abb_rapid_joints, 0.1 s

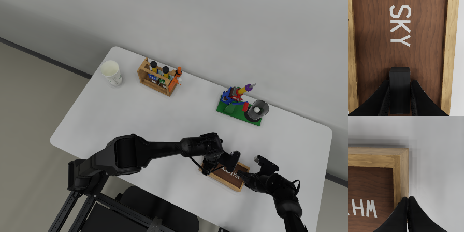R joints 1 92 -40 11 40 -3, 249 -275 58, 5 13 -99, -8 -99 -14, 0. L joints -56 132 -108 -7 61 42, 260 -124 72, -2 -22 -98, -100 8 0, 18. Camera 109 -19 869, 31 14 -94, 42 -91 0
T_ROB_R: MoveAbsJ [0.5,91.9,-40.0,10.9,40.0,-3.0], vmax, fine, tool0;
T_ROB_R: g_MoveTo 0.0;
T_ROB_L: MoveAbsJ [-56.2,131.5,-108.1,-7.2,61.1,42.3], vmax, fine, tool0;
T_ROB_L: g_MoveTo 17.9;

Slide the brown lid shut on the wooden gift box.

T_ROB_R: MoveAbsJ [0.6,91.9,-40.0,10.9,40.0,-3.0], vmax, fine, tool0;
T_ROB_L: MoveAbsJ [-56.3,131.8,-108.4,-7.6,60.3,42.3], vmax, fine, tool0;
T_ROB_L: g_MoveTo 39.8;
